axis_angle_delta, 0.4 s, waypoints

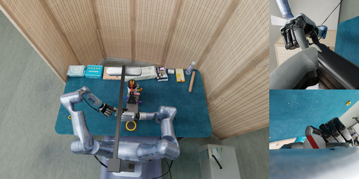R 284 90 222, 47 69 -55, -53 72 45, 41, tips -11 98 124, -23 129 147, -29 85 92, -45 83 82, -60 78 70. L 288 97 219, -9 -99 12, -4 -11 -99, 41, tips -2 90 120, 16 124 145, 19 65 66, 34 65 59, 50 71 53. Camera -83 -48 1322, 46 2 -89, 5 -100 0

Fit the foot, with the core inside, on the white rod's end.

right position: 0.0 0.0 0.0; gripper: 0.0; thumb: 0.0 0.0 0.0; little: 0.0 0.0 0.0
left position: 0.0 0.0 0.0; gripper: 6.4; thumb: 0.1 -0.4 0.5; index: -0.1 0.9 0.1; middle: 0.0 0.0 0.0; little: 0.0 0.0 0.0
